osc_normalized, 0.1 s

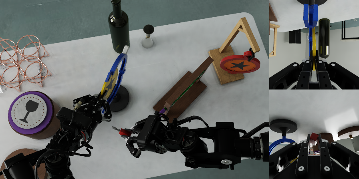R 326 42 112, 32 64 -70, -83 54 12, 21. L 454 101 187, 76 -47 -44, 52 86 -2, 7. Camera 202 34 1011, 29 -4 -96, -14 -99 0

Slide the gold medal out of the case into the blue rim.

[0.000, 0.000, 0.000, 0.000, 0.000, 0.000, 1.00, -0.007, -0.012, -0.010, 0.012, -0.019, -0.015, 1.00]
